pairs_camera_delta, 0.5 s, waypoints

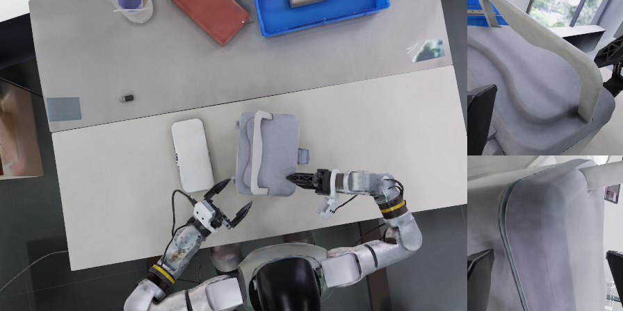R 157 63 1179, -88 -2 47, -45 -23 -86, 64. L 11 93 1128, 72 -69 5, 65 65 -39, 76. Camera 1327, 0 -4 -100

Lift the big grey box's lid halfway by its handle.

R: position x=-10 y=-2 z=-13 rotation rx=+0.2 ry=-1.6 rz=+0.2 grip=+2 | L: position x=+18 y=-12 z=+9 rotation rx=+1.8 ry=+1.5 rz=+1.4 grip=-1
